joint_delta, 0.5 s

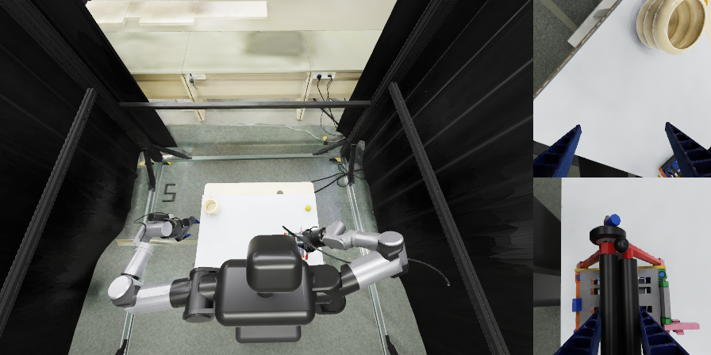R joints -65 -89 101 -127 93 -24 45, 205 -196 180, -1 51 -86, 100 -2 -2, 36. L joints 12 80 1 -102 95 58 41, 291 401 211, 23 -28 -93, 71 -61 36, 85. Camera 40 -1 1440, 42 -1 -91, -2 -100 1

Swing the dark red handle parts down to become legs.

R538504462506505488498464 L500500500500500500500501
